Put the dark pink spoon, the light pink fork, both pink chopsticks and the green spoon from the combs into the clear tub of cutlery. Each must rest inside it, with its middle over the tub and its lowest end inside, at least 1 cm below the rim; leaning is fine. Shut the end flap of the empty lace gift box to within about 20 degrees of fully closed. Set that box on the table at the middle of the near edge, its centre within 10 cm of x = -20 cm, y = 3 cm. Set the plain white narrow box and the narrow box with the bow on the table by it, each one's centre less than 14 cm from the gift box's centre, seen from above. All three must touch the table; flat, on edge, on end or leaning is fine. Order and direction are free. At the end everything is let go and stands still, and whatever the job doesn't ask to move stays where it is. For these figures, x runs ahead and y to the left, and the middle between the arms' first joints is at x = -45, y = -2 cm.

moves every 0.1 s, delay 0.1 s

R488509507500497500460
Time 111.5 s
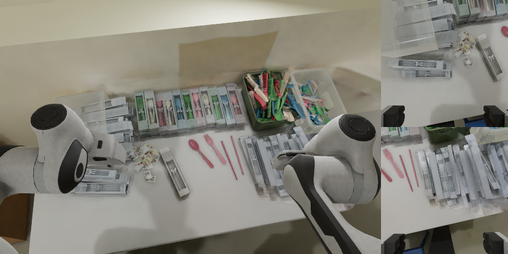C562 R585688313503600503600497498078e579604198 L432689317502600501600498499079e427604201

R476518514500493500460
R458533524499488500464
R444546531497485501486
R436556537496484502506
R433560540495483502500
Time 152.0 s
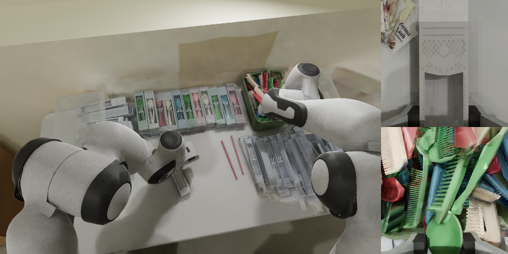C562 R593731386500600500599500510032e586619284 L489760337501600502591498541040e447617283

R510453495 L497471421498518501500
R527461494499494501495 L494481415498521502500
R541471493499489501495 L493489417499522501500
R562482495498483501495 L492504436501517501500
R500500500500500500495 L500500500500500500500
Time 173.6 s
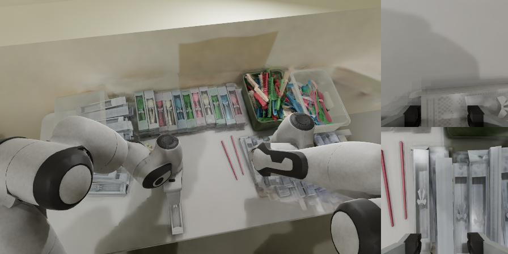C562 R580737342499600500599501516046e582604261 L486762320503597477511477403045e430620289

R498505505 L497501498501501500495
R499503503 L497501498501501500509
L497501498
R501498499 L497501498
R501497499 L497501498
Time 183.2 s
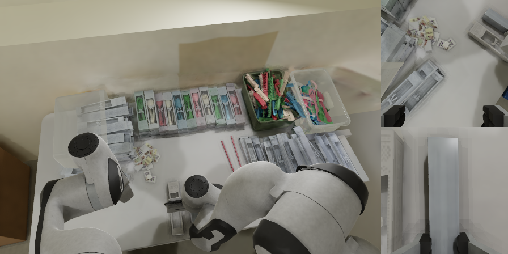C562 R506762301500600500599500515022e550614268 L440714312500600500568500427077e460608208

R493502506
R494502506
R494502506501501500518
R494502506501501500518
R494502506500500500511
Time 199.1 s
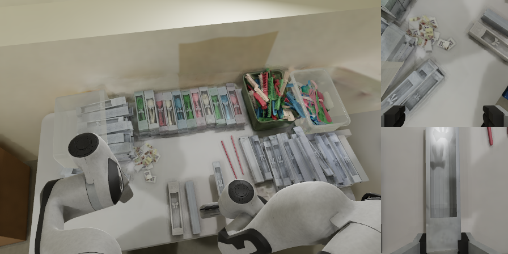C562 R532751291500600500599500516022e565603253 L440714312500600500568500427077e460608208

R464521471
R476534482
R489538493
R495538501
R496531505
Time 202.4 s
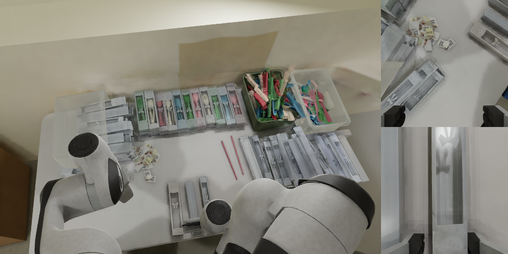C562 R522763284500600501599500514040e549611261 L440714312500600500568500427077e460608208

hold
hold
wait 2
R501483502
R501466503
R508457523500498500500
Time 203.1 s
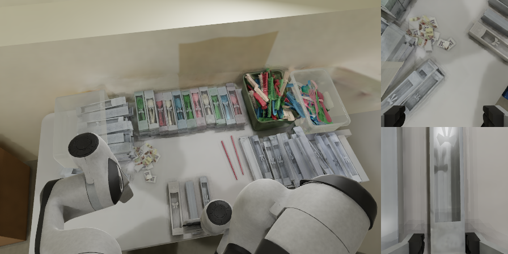C562 R522762283500600500599500513040e553609260 L440714312500600500568500427077e460608208

R517454544501497500500
R528467567501497500517
R532484577501497500517
R528498581499497500510
R522508582498497501500
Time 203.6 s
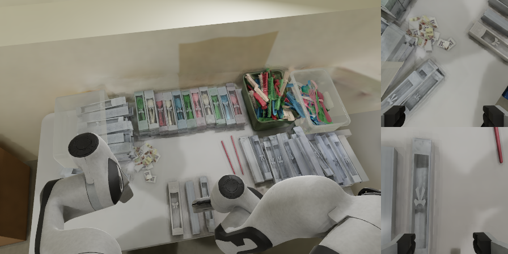C562 R533748305501600503598498518058e567604257 L440714312500600500568500427077e460608208

R519514584497497501500
R518519586496497501500
R517522586495497501500
R517523587495497502500
R513522579496497503500
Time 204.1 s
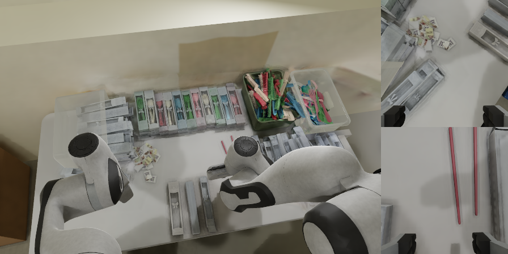C562 R546748335503600503597497523056e572608268 L440714312500600500568500427077e460608208

R509521571496497503500
R501520547497498503500
R493517526497499503500
R488515511497500503500
R486512503497500503500
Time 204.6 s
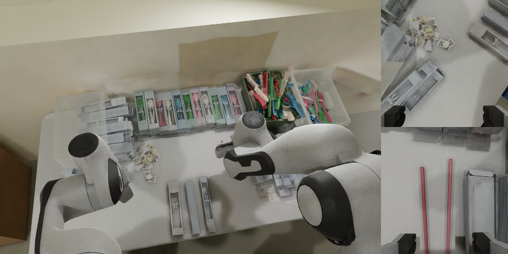C562 R552751352502600503597497525056e575614278 L440714312500600500568500427077e460608208

R487510502497500503500
R487509502497500503500
R488509503498500502500
R491508503
R495506502
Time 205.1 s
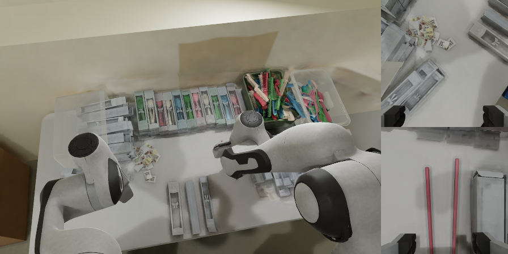C562 R549753352501600501597499526056e574616280 L440714312500600500568500427077e460608208

R499503501
R502499501
R503497500
R503497500
R503497499
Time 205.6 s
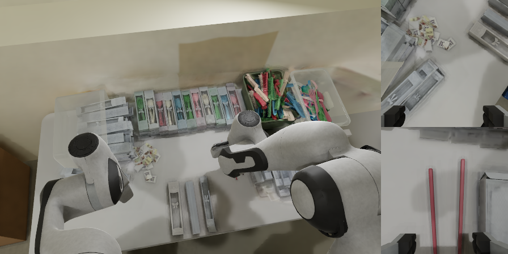C562 R548754353500600500597500525056e573617281 L440714312500600500568500427077e460608208

R503497499
R502497499
R501497499
R500497498
R500497498
R500497498
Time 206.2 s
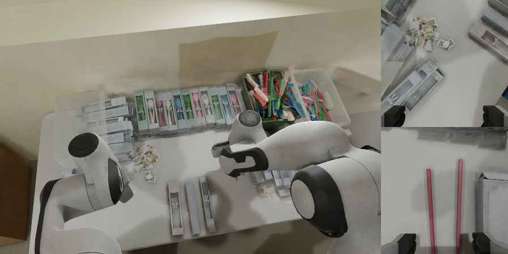C562 R548754353500600500597500525056e573617281 L440714312500600500568500427077e460608208

R500498498
R500499497
R500500497
R500500497
hold
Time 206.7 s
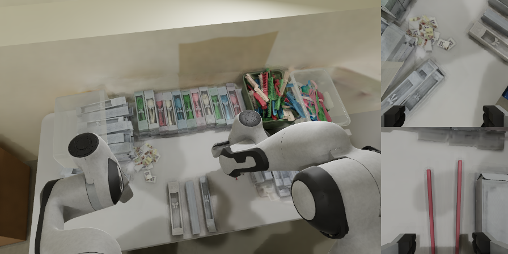C562 R548753353500600501597500525056e574617281 L440714312500600500568500427077e460608208

hold
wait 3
R501512499
R502523496
R502530497
R501534500
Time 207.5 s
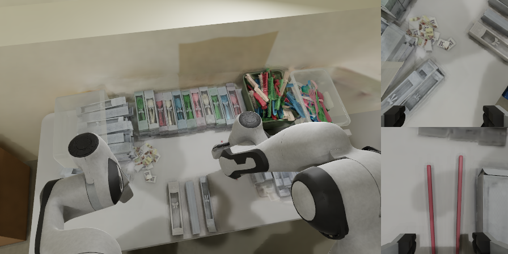C562 R549755351501600500597499525056e573617281 L440714312500600500568500427077e460608208

R500532503
R499528505
R498521507
R498515509
R498511510
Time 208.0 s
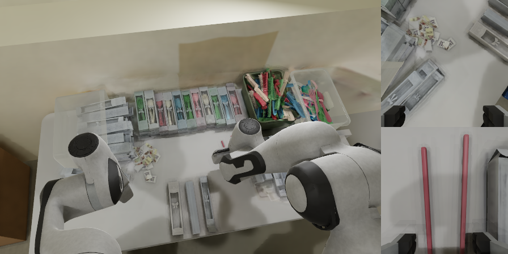C562 R549762349500600499597500525056e572620285 L440714312500600500568500427077e460608208

R498509510
R498511509
R499512508
R499511505
R499508504
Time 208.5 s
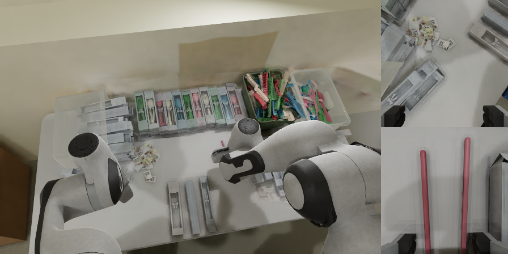C562 R549763351500600500597500526056e572621286 L440714312500600500568500427077e460608208

R499505503
R499503503
R499502503500501500495
R500502502500501500495
R500502501500501500494
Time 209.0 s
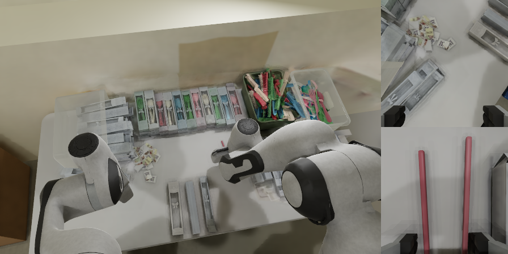C562 R549764351500600500597500525048e572622287 L440714312500600500568500427077e460608208

R500502500500500500494
R500501500500500500494
R500500500500500500494
R501500500500500500494
R501499500500500500494
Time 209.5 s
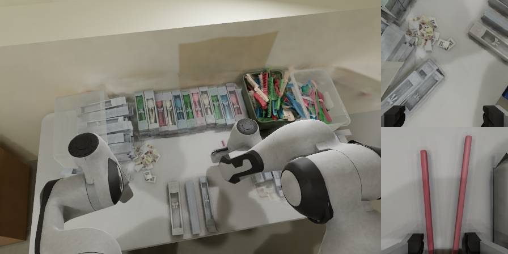C562 R549765352500600500597500525027e572623288 L440714312500600500568500427077e460608208

R501499500500500500494
R501499500500500500494
R500499500500500500494
R500499500500500500494
R500500500500500500494
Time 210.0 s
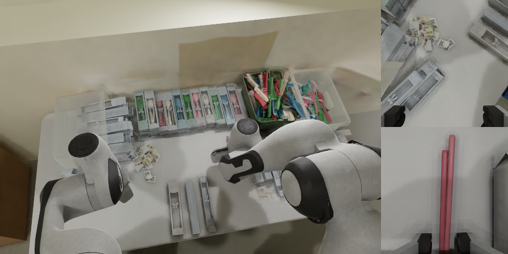C562 R549765352500600500597500525013e572623288 L440714312500600500568500427077e460608208

R500500500500500500495
R500500500500500500495
R500500500500500500495
R500500500500500500495
R500500500500500500495
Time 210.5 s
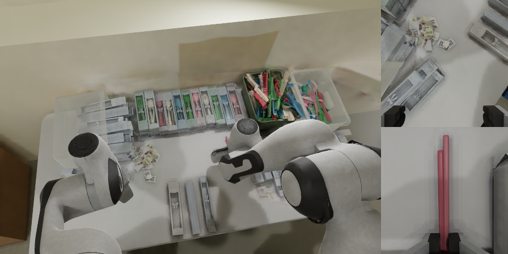C562 R549765352500600500597500525008e572623288 L440714312500600500568500427077e460608208

R500500500500500500495
R500500500500500500507
hold
hold
hold
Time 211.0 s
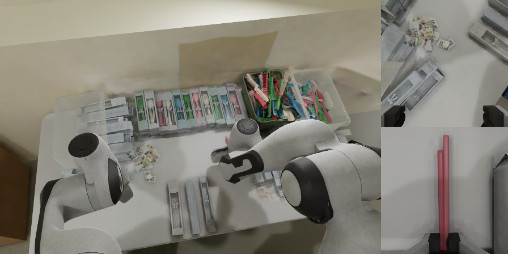C562 R549765352500600500597500525008e572622287 L440714312500600500568500427077e460608208

R502482500
R504465501
R513441503
R521422503499501500500
R530407502
R536402500498502501500
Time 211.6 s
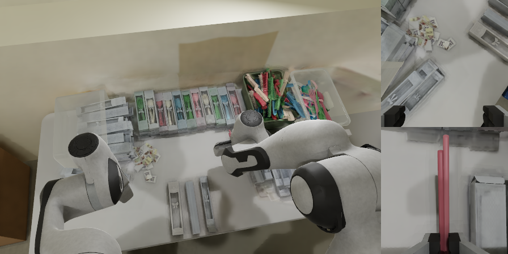C562 R553749357502600502597498524008e575616279 L440714312500600500568500427077e460608208

R544407501498502502500
R548415504498502503500
R556434514498502503500
R561451526498502503500
R565473538497502504500
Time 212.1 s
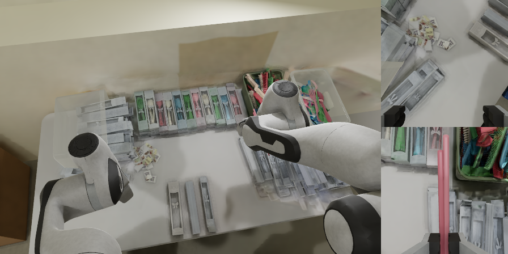C562 R575718363504600503598495520008e581606265 L440714312500600500568500427077e460608208

R567489546497502505500
R566501551496501505500
R565508556496501506500
R564511559497501506500
R564510562497501506500
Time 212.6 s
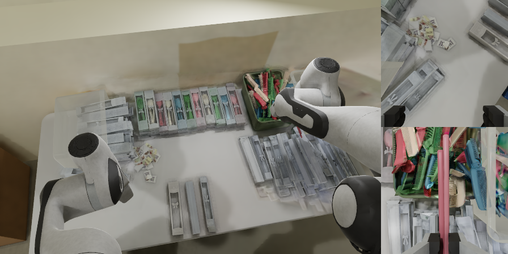C562 R605715379505600502599494516008e589611272 L440714312500600500568500427077e460608208

R564508563498501506500
R564505563498501506500
R559511561498500507500
R555517558499500507500
R536533546499499507500
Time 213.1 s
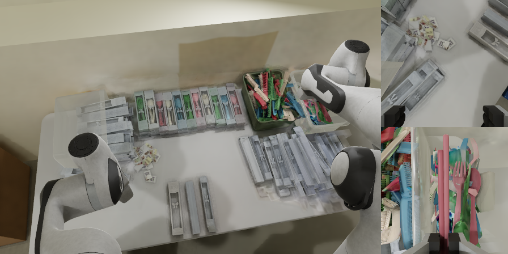C562 R633717398506600500599494512008e599626288 L440714312500600500568500427077e460608208

R519545534500499507500
R502542522500498507500
R493531514500498507500
R490514511501497506500
R489501509502497506500
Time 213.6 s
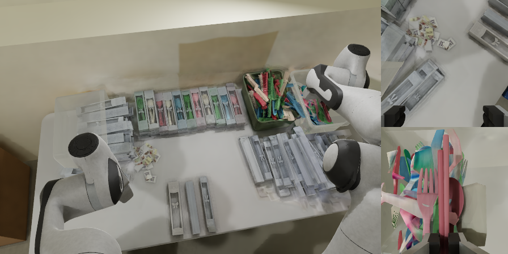C562 R641733404505600498599495511008e604641297 L440714312500600500568500427077e460608208

R489494508502497506514
R489493507502498506514
R488494506502498506510
R488496505502498506500
R488497504502498506500
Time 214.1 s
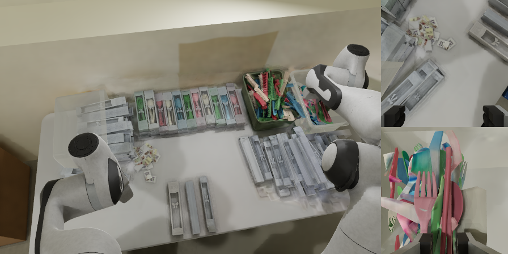C562 R641733405504600499599496512022e604642298 L440714312500600500568500427077e460608208

R490497504501498505500
R493497502501499503500
R496498501
R498499499
hold
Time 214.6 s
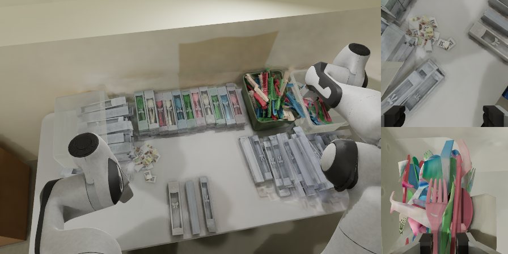C562 R638732407500600501599500513022e604642298 L440714312500600500568500427077e460608208

R501499498
R501499498
R501499498
R501499498
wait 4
R499486499
R499472499
R499453497
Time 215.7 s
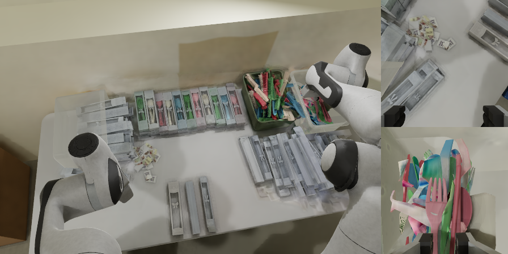C562 R638730406500600500599500513022e604640297 L440714312500600500568500427077e460608208

R499438494
R499432485500500500540
R499432476500500500540
R499444471500500500540
R499456467500500500521
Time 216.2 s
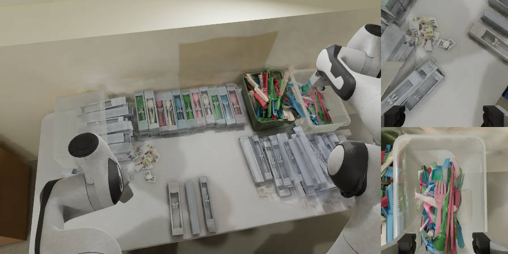C562 R638706403501600501599499513068e602631291 L440714312500600500568500427077e460608208

R499476474500500501509
R499491482
R500502489
R501507494
R501507497
